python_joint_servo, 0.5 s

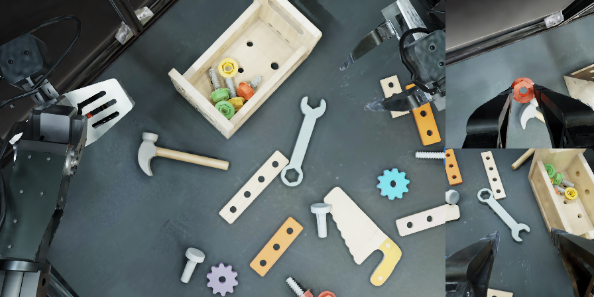R joints -17 -30 60 -8 10 1, 95 -162 149, 24 72 -66, 97 -22 11, 59. L joints 43 11 6 10 50 -37, 343 138 144, 35 -19 -92, -28 -96 9, 23. Camera 143 62 763, 4 -3 -100, -70 -72 0
right.servo_j([-0.299, -0.523, 1.052, -0.133, 0.179, 0.019])
right.gripper.move(0.059)
left.servo_j([0.758, 0.192, 0.111, 0.172, 0.879, -0.651])
left.gripper.move(0.023)

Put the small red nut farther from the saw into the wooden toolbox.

left.servo_j([0.629, 0.300, -0.172, 0.120, 1.103, -0.821])
left.gripper.move(0.000)
